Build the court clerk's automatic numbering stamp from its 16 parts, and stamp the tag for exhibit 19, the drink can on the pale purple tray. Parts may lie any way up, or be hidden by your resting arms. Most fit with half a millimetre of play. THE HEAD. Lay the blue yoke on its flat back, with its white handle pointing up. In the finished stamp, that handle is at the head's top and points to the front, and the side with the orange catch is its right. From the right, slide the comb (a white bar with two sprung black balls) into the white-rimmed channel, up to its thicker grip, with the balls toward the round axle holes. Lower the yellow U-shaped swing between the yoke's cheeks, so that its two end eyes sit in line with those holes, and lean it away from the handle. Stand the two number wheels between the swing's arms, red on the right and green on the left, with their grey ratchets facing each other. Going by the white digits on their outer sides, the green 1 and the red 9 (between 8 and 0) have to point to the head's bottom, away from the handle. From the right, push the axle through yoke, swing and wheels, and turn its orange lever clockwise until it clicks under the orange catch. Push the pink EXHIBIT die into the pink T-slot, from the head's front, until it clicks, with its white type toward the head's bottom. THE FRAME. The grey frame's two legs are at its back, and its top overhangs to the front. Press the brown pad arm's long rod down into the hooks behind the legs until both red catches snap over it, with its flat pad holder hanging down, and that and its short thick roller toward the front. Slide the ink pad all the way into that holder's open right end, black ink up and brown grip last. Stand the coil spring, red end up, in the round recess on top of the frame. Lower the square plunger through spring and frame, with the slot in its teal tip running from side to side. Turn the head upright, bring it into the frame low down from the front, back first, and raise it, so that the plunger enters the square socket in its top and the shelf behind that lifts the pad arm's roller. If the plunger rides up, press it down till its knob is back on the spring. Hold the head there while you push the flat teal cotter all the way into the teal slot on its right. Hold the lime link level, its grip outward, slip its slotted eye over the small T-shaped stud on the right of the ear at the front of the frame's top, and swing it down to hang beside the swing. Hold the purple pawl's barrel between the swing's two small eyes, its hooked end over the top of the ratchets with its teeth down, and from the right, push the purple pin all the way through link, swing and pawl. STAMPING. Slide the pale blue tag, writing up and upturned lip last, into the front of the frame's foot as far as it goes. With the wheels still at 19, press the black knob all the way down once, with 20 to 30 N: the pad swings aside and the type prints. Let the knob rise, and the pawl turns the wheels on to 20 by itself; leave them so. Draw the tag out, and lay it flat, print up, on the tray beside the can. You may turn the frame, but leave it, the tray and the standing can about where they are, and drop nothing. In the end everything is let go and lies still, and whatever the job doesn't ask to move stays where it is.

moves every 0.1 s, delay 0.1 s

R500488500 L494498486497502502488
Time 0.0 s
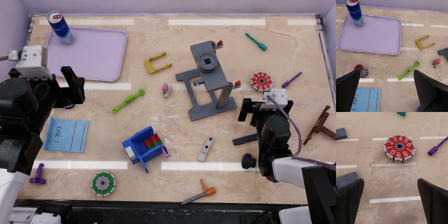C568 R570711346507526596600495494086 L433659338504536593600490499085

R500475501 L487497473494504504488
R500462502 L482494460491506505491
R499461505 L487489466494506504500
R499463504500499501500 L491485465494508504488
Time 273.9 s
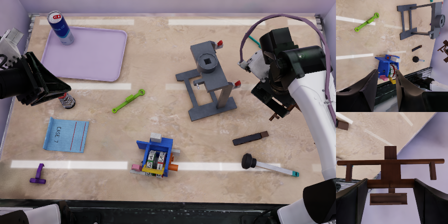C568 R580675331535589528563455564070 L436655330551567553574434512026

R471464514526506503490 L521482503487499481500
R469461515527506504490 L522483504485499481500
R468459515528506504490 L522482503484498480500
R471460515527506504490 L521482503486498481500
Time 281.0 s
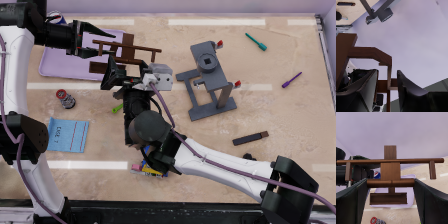C568 R475641340491483598586548517070 L465653357587547514516447583031

L509489499506499502500
L508487497506499502500
L508486496506499502500
L509487493505500503500
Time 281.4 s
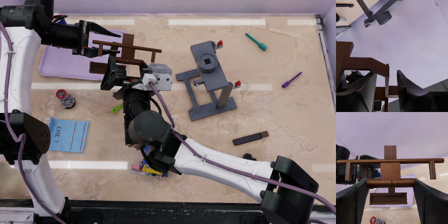C568 R475641340490483598587547517070 L467654359587547514515446583031

L510488492505500503500
L508488492505500503500
L506488493505500503500
L503487494506499503500
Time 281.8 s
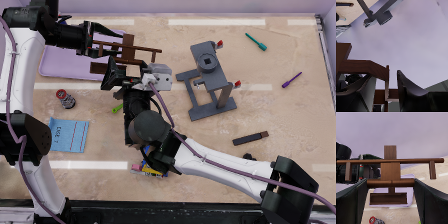C568 R475641340491483598587547516070 L469655359588547513516447583031

L502487494506499503500
L502487494506499503500
L502486494506499503500
L501487494505499502500
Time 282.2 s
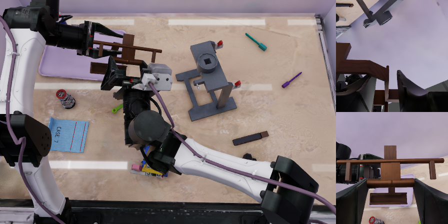C568 R475641340491483598587546516070 L470654358587547515516445582031

L500491495503500502500
L500498498
L500503501
L500504501
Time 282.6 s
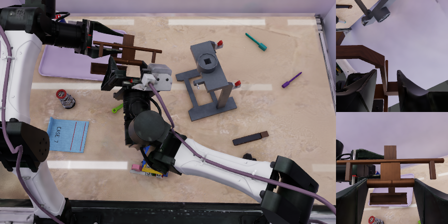C568 R475641340491483598587546516070 L470650357586548517516442580031

R500498500 L500503501
L500503502
L500502502
L500503503
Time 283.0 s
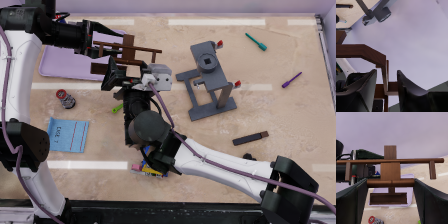C568 R475641340491483598587546516070 L470650356586548517516443580031

L500505503
L500504502
hold
hold
